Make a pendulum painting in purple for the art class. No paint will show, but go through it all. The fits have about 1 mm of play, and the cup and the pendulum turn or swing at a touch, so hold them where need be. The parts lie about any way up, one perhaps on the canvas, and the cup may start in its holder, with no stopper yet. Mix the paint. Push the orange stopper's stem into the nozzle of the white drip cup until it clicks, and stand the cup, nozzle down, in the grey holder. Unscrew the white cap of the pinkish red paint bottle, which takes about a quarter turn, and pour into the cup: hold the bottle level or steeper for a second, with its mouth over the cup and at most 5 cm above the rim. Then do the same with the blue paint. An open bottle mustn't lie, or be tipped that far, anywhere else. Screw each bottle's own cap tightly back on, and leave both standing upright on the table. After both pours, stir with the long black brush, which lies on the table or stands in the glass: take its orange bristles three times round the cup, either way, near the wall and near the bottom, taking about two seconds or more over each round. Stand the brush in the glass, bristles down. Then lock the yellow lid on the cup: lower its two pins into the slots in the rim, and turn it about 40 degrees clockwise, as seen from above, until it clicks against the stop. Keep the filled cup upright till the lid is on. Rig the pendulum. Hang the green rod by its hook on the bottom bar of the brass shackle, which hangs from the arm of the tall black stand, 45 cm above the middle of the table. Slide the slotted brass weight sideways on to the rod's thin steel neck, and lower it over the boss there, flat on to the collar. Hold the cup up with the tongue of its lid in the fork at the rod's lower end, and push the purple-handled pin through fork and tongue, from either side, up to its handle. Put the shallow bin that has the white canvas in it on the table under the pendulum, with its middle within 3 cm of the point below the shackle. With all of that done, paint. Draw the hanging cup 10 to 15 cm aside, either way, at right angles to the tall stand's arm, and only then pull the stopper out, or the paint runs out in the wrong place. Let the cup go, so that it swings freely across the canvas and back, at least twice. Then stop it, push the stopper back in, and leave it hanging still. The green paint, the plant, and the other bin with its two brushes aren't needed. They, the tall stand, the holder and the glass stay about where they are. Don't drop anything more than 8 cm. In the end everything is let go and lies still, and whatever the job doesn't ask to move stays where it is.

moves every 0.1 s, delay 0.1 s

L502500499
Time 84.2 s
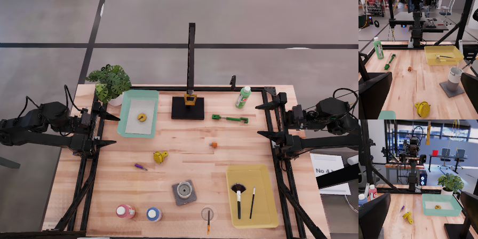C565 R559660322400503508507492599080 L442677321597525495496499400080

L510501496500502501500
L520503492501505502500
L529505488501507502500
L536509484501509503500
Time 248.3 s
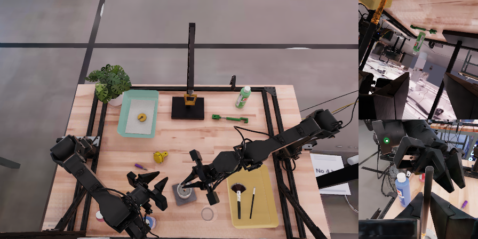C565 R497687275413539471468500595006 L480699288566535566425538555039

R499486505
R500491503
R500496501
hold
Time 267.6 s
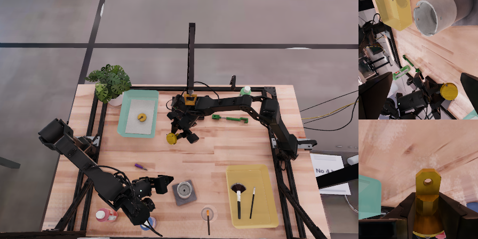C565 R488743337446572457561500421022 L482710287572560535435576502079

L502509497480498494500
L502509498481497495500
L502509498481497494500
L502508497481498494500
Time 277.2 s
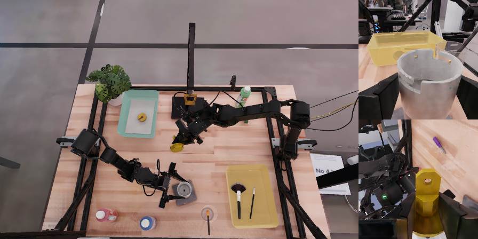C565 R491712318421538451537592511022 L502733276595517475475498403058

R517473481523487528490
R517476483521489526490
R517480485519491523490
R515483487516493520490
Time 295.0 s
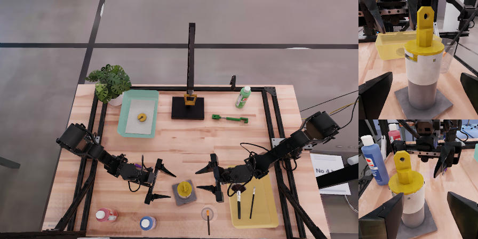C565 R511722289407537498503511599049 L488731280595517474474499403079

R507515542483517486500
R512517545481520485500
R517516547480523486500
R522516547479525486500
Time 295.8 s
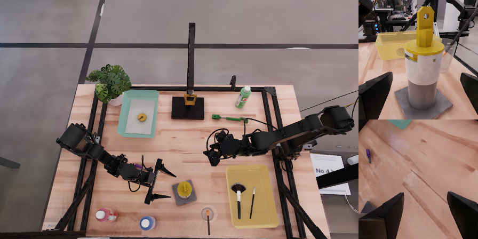C565 R529734324436573523570544556049 L488731280595517474474499403079

R533509528484526491500
R531507523487523493500
R526505517490519495500
R520504512492514496500
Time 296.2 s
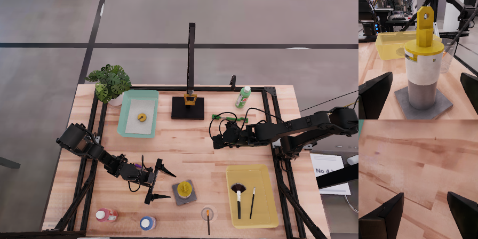C565 R542736333452583528588543521049 L488731280595517474474499403079

R512502507495509497500
R505500502498504499500
hold
hold
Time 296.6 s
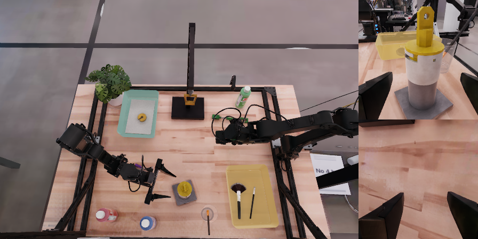C565 R545737335456585528590542512049 L488731280595517474474499403079

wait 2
R500501501
R500501504498504499500
R500502508495510498500
R500502511493515496500
R501503514491519495500
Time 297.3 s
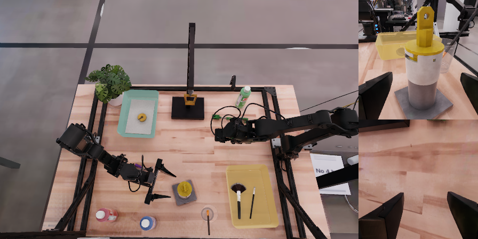C565 R545737337462588529592540500049 L488731280595517474474499403079

R502503518490523494500
R502504520489527494500
R504504522489530494500
R505505523489533493500
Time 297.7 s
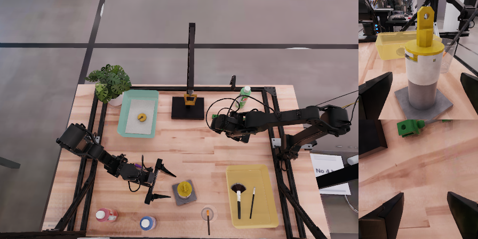C565 R547739345480594527587530461049 L488731280595517474474499403079

R506505524489535492500
R508506524490536492500
R510506524491536492500
R510505524492536492500
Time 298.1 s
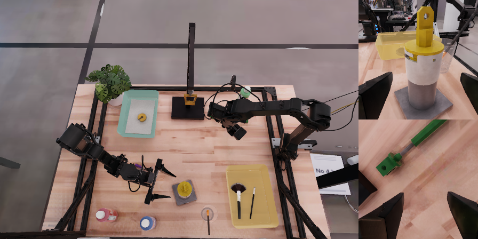C565 R550741354503598519559513421049 L488731280595517474474499403079

R511505522493535492500
R512505521494534492500
R512504519495531492500
R511503516496528492500
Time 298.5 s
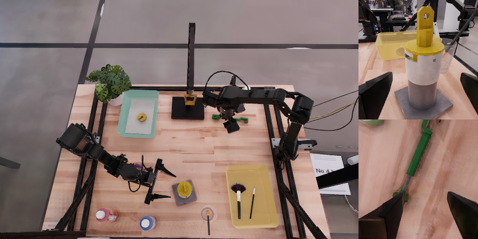C565 R555742363520598506517502401049 L488731280595517474474499403079

R510503513496524492500
R508502511497520494500
R507502508498515496500
R504502504499509497500
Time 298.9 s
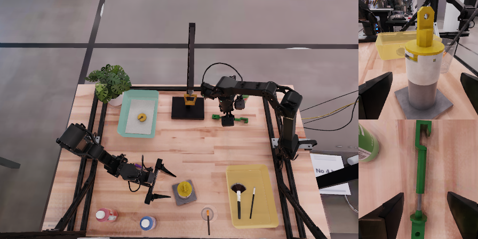C565 R559743367529596495488498401049 L488731280595517474474499403079

R501501502500503499500
hold
hold
hold
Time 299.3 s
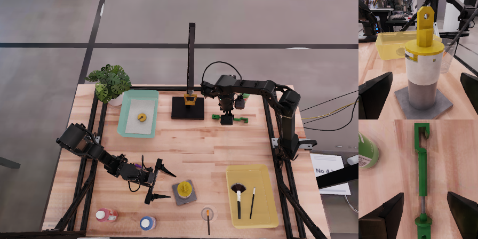C565 R559743367529595494486498401049 L488731280595517474474499403079

hold
hold
R501505500500500500486
R502509500500500500486
R502506500500500500492
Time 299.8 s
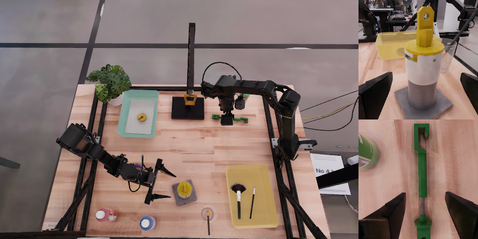C565 R559745367530595494486498401037 L488731280595517474474499403079

R502506500
R502507500
R501506500
R501506500500500501500
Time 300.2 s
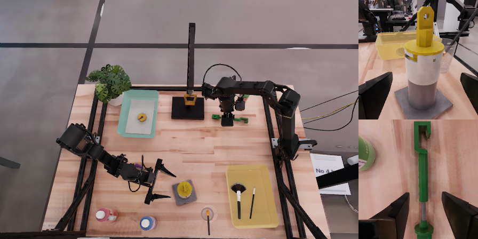C565 R560747367529596494486499401036 L488731280595517474474499403079

R502507500
R502506500
R501506500
R502505499
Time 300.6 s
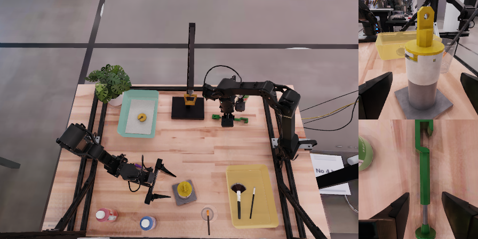C565 R561750367528596495486499401036 L488731280595517474474499403079

R502505499
R501505500
R500503500
R501503500
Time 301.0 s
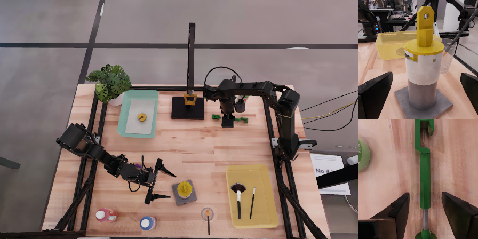C565 R561751367528596494486499401036 L488731280595517474474499403079

R501504499
R501505499
R501504500
R501504500
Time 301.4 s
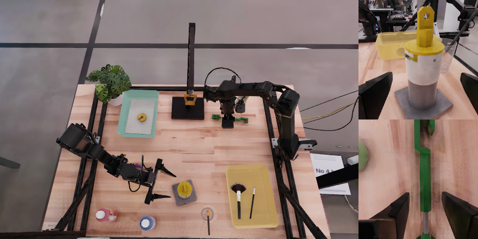C565 R561753367528596494486498401036 L488731280595517474474499403079

R501504500
R502505500
R501505500
R501503500
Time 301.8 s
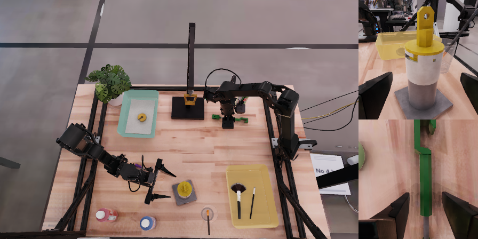C565 R562754367528596494486498401036 L488731280595517474474499403079

hold
hold
hold
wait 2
R500500500499500500464
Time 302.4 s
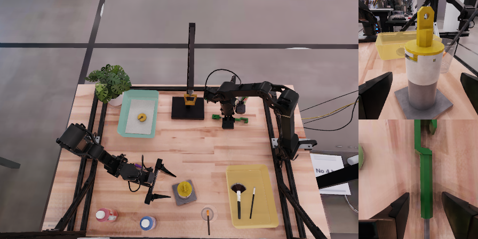C565 R562755367528596494486498401036 L488731280595517474474499403079

R500500500500500500464
R500500500500500500477
R500500500500500500488
R500500500500500500488
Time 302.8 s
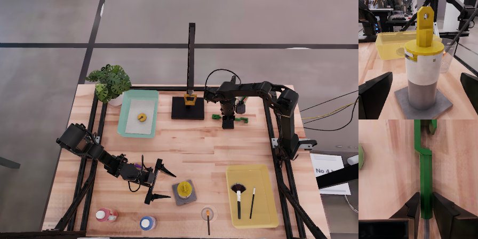C565 R562755367528596494486498401013 L488731280595517474474499403079

R500500500500500500488
R500494500
R500488500
R500484500
R500484500
R500485500
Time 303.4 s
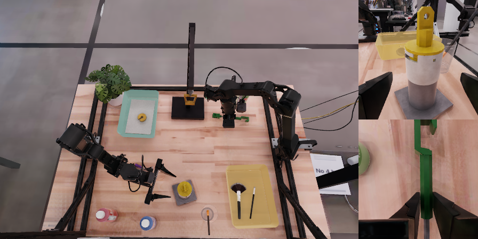C565 R562750367529596494486498401013 L488731280595517474474499403079

R500485500
R499486500
R499492500
R500498501
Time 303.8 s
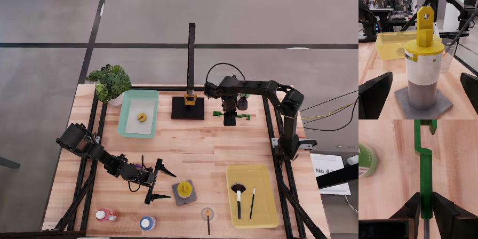C565 R562745367529596494486498401013 L488731280595517474474499403079

hold
hold
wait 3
L500496502494497504487
L499493503487494508487
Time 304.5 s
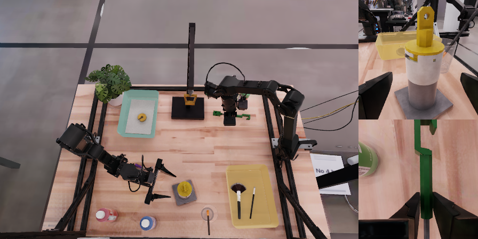C565 R562745367528596494486498401013 L488730280595518475475496403075

L499492503484492510492
L499492503484492510500
L498491502484492510500
L498492503484492510500
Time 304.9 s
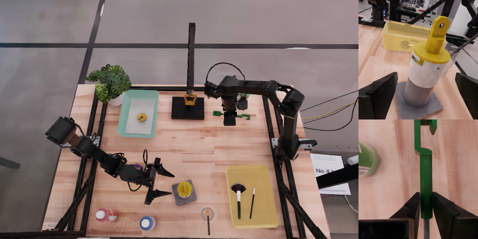C565 R562745367528596494486498401013 L488727281594527482490472405067

L498492503484492510500
L499491502483493510500
L499491502484493510500
L499492502484492510500
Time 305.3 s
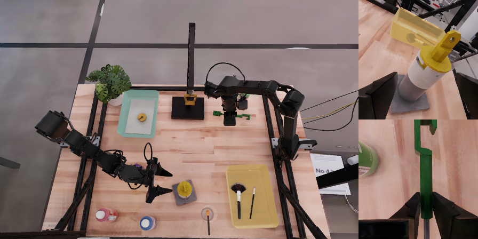C565 R562745367528596494486498401013 L487723283592538486507451413067

L498492502484492510500
L498492502484492510500
L498491502484493509500
L498491501484493509500
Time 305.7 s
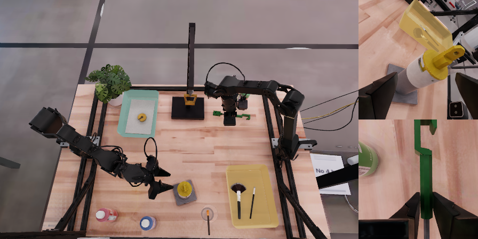C565 R562745367528596494486498401013 L487720284587547488525436427067

L499492502483492510500
L499491503484492510500
L499491502484492510500
L498491502484493510500
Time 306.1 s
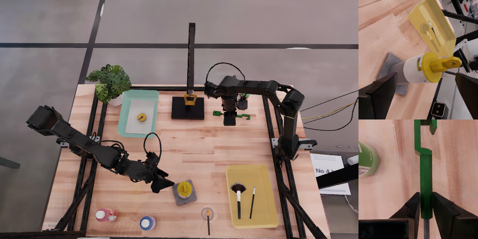C565 R562745367528596494486498401013 L486716285581557486542427446067

L497492502484493510500
L498491502483492510500
L498491501484492510500
L498492501484492510500
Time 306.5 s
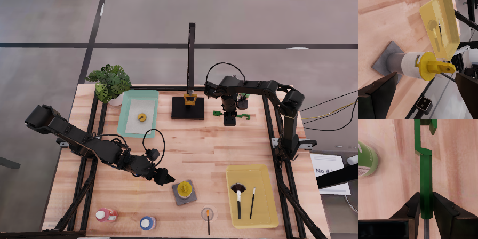C565 R562745367528596494486498401013 L486713286574565482559425470067

L498492502484492510500
L498491502483492509500
L498491501483493509500
L498491501484493510500
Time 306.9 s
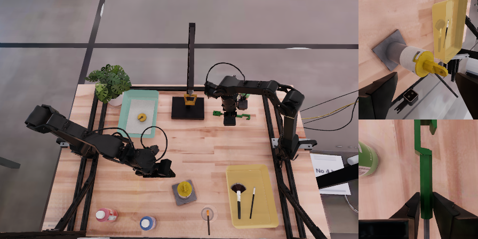C565 R562745367528596494486498401013 L485709287567570476571430494067

L498490502484493510500
L498492502484492510500
L498492502484492510500
L498491501484493510500
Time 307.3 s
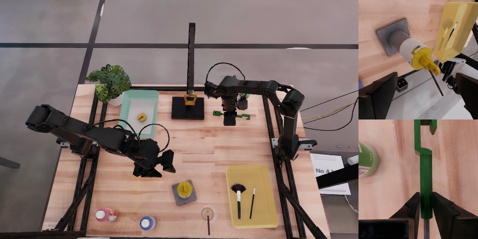C565 R562745367528596494486498401013 L485706288560573468579441516067

L499494500490496506500
L500499499496499502500
hold
hold
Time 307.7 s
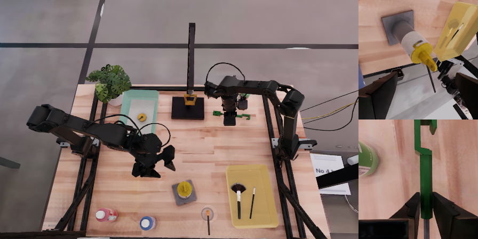C565 R562745367528596494486498401013 L485704288558573463582448525067

hold
hold
L501504507501497502500
L504513527501490507500
L505524552502481512500
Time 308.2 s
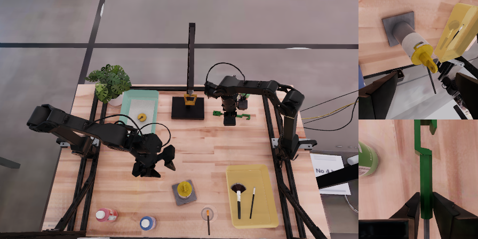C565 R562745367528596494486498401013 L485706292557575467582451528067

L502535576502472517500
L492542592501466521500
L478546600500461524500
L462545601499459526500
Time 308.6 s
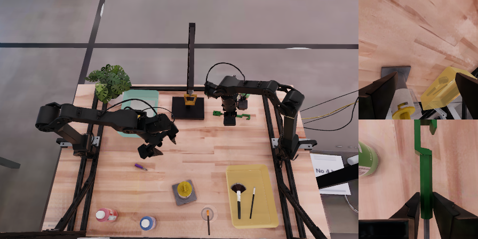C565 R562745367528596494486498401013 L481724333538592495569475568067

L449542594497459526500
L440536581496461525500
L438530565495464522500
L442523549495470519500
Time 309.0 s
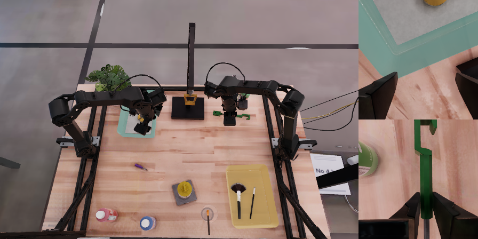C565 R562745367528596494486498401013 L461737362509600503534494594067

L453516533496477514500
L471509518498487508500
L489503507499495503500
hold
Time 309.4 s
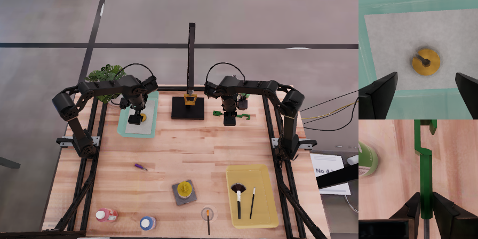C565 R562745367528596494486498401013 L449742371495600500513501599067

hold
hold
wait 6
L500504500
L500509501
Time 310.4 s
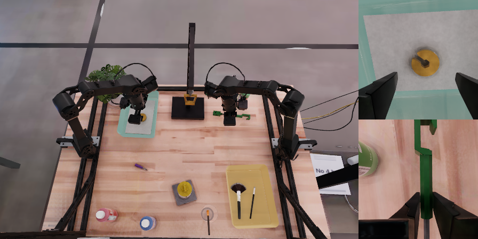C565 R562745367528596494486498401013 L449742371495600499514501599067

L499509500
L499508501
L499508500
L500506500
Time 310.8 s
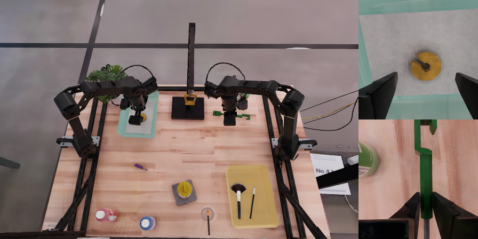C565 R562745367528596494486498401013 L448745371495600499514501599067

L500506500
L500506500
L499507500
L499506500
